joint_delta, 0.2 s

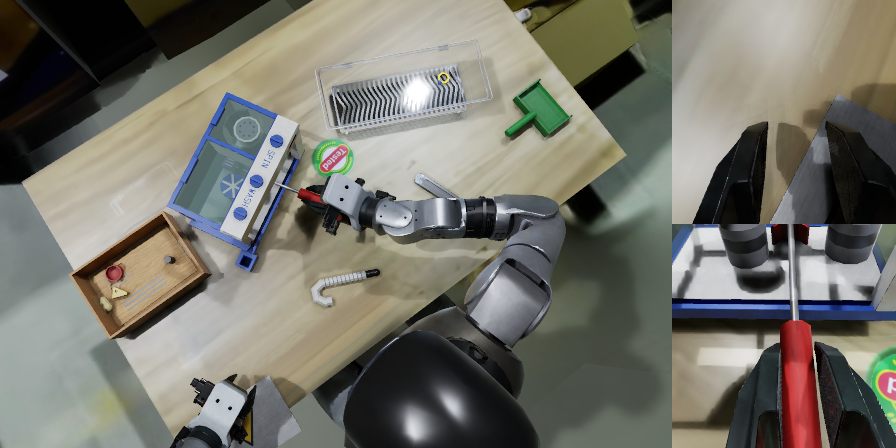R joints -5 -49 25 -31 52 21 -24, 295 -116 47, 86 30 -41, 32 -95 -2, 17. L joints 14 89 -6 -18 -34 2 -51, 176 183 30, 12 -60 -79, -98 -19 0, 31. Camera 149 -13 835, 10 -12 -99, -76 -65 0

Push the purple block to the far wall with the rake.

R502495498487498507487483 L500500500500500500500501
